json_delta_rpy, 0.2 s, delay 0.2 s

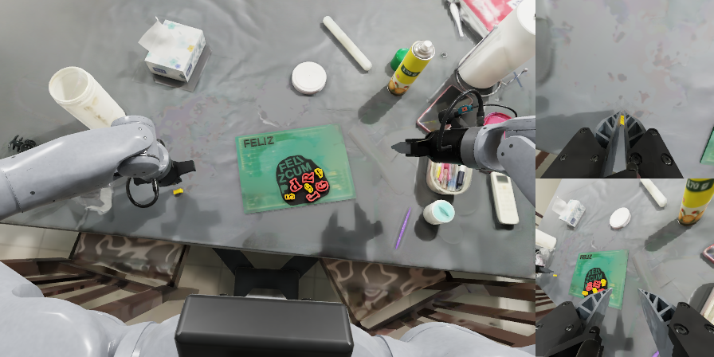R 390 -286 161, 31 49 -82, 29 -87 -41, 37. L 309 251 29, 0 0 -100, 30 -95 0, 4. Camera 103 0 825, 28 2 -96, 5 -100 0

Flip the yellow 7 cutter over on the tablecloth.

{"left": {"position": {"x": -6.8, "y": -2.8, "z": 0.4}, "grip": 0.03}}
